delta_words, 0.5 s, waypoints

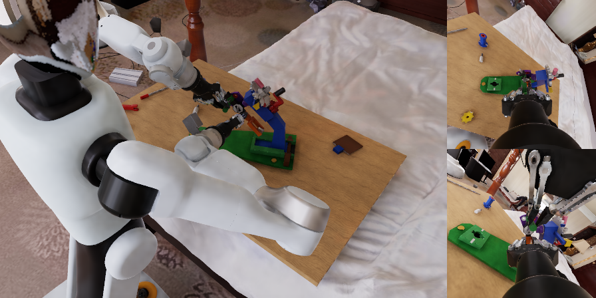R 67 756 934, 51 23 83, 65 -73 -20, 20. L 8 701 907, 55 77 32, 84 -49 -24, 16. Camera 1003, 0 70 72, 100 0 0

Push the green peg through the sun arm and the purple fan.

R right 1 close 20 L right 3 down 1 away 16 tipaway 0 close 16
